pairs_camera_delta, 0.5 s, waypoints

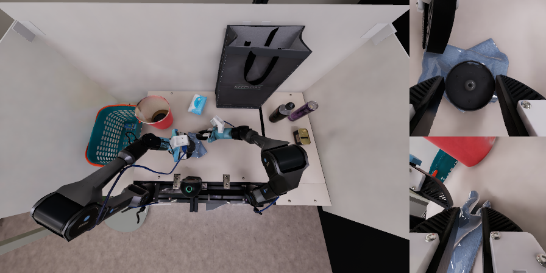R -31 -11 668, -90 3 43, 37 -42 82, 29. L -89 54 641, 57 14 81, 13 96 -26, 71. Camera 690, 0 -28 -96

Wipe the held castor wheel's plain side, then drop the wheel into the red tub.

R: position x=+1 y=+8 z=+7 rotation rx=-0.5 ry=+1.3 rz=-1.0 grip=-2 | L: position x=-6 y=+32 z=-2 rotation rx=+0.9 ry=-1.1 rz=-1.6 grip=-15
